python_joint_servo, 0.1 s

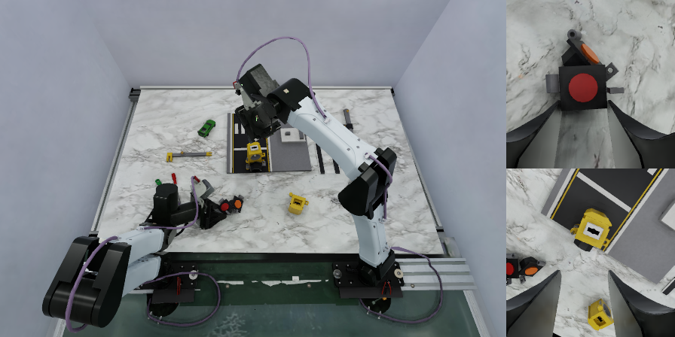R joints 43 122 129 -68 4 7, 365 21 202, 41 28 -87, 57 -82 0, 44. L joints -12 66 3 30 47 7, 193 142 29, 42 -82 -39, -78 -55 30, 43. Camera -108 40 840, 49 -1 -87, -1 -100 0
right.servo_j([0.744, 2.132, 2.258, -1.178, 0.071, 0.117])
right.gripper.move(0.044)
left.servo_j([-0.205, 1.159, 0.050, 0.531, 0.823, 0.118])
left.gripper.move(0.043)

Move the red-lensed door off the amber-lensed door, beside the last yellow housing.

right.gripper.move(0.045)
left.servo_j([-0.200, 1.154, 0.054, 0.522, 0.829, 0.120])
left.gripper.move(0.000)
